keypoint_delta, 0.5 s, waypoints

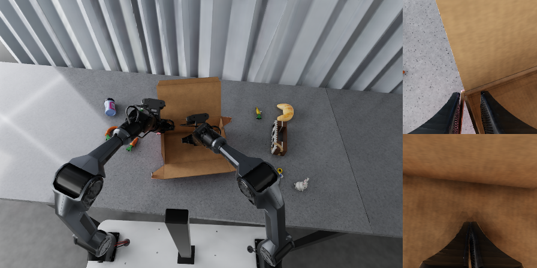R 5 819 522, -12 89 45, 98 3 20, 0. L -145 748 543, 12 84 54, 98 -1 -20, 21. Camera 834, 2 83 56, 100 -3 0

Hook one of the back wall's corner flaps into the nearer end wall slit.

R499523493508508486508507486 L519497493438502510478501489
